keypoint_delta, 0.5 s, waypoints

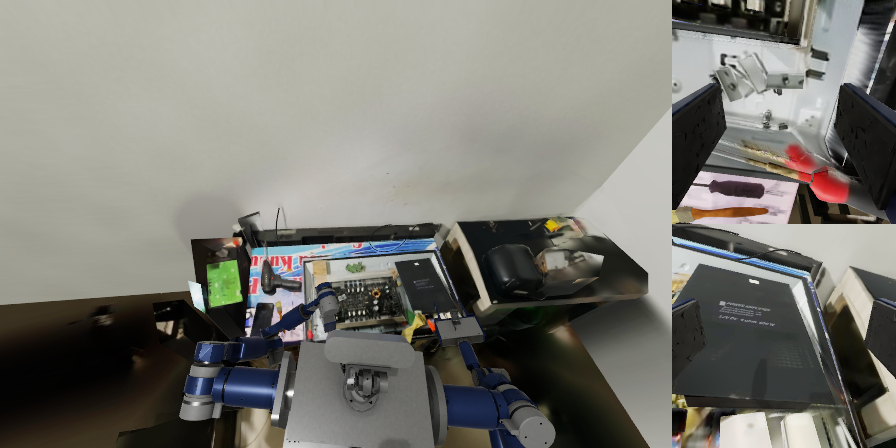R 478 1053 447, 5 35 94, 96 -27 4, 86. L -27 1118 402, 0 100 1, 26 1 -96, 59. Camera 1206, 1 77 64, 100 -1 0

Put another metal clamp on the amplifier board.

R500500500500500500500500500 L500508498500501496498501505
